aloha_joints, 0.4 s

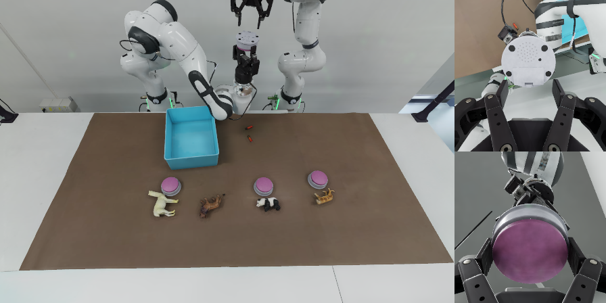R joints 22 29 37 -126 149 34 39, 261 74 483, 0 0 100, -85 -52 0, 79. L joints 1 -22 -40 -79 -16 64 -25, 240 78 532, 0 -1 -100, -28 -96 1, 67. Camera 1052 -27 891, -58 3 -81, 2 100 2
[0.015, -0.376, -0.697, -1.382, -0.274, 1.118, -0.428, 0.76, 0.380, 0.504, 0.650, -2.195, 2.600, 0.597, 0.680, 0.90]

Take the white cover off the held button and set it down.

[-0.035, -0.525, -0.612, -1.586, -0.320, 1.245, -0.370, 0.76, 0.380, 0.504, 0.650, -2.195, 2.600, 0.597, 0.682, 0.45]
